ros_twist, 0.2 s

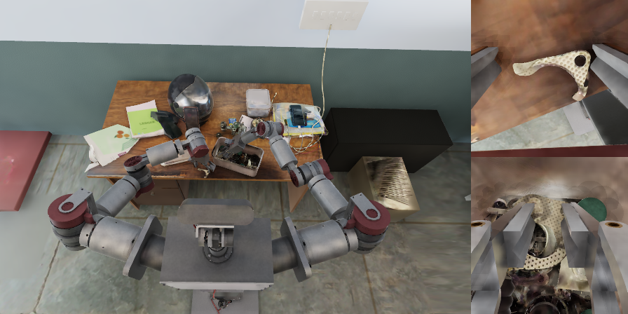R 526 26 44, 15 52 -84, 96 -27 1, 22. L 445 122 9, 6 -3 -100, -39 -92 0, 72. Camera -179 -34 1234, 50 -1 -87, 1 -100 2

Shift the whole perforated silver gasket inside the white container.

right_twist: {linear: {x: 0.002, y: -0.001, z: 0.000}, angular: {x: 0.00, y: 0.05, z: -0.17}}
right_gripper: {position: 0.022}
left_twist: {linear: {x: 0.000, y: 0.000, z: 0.000}, angular: {x: 0.00, y: 0.00, z: 0.00}}
left_gripper: {position: 0.073}
